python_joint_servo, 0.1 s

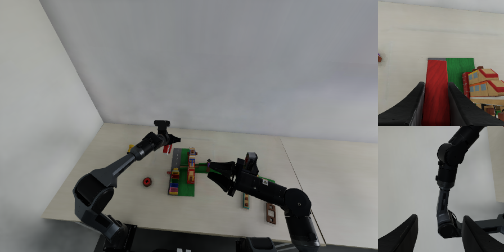R joints 5 47 -55 78 67 24, 144 -77 462, 32 94 -10, -16 -5 -99, 44. L joints -27 95 -77 17 38 -41, 418 136 253, 63 -8 -77, -2 -100 9, 22. Camera -93 -7 906, 69 4 -72, 10 -99 3
right.servo_j([0.094, 0.816, -0.958, 1.369, 1.168, 0.413])
right.gripper.move(0.044)
left.servo_j([-0.465, 1.660, -1.339, 0.302, 0.669, -0.708])
left.gripper.move(0.022)

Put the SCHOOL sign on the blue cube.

right.gripper.move(0.045)
left.servo_j([-0.578, 1.738, -1.506, 0.409, 0.808, -0.828])
left.gripper.move(0.000)
